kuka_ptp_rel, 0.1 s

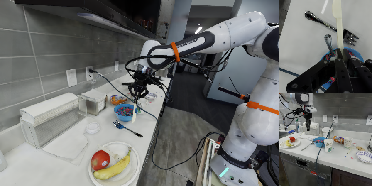R joints 5 -1 10 -121 11 125 56, 540 170 204, 5 17 -98, 75 65 15, 8. Camera 193 661 521, 51 -76 -40, -79 -59 12

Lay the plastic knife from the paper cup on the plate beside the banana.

PTP_REL {A1 0.83, A2 -0.86, A3 1.15, A4 -2.52, A5 2.20, A6 2.05, A7 4.40}
GRIP(0.1)
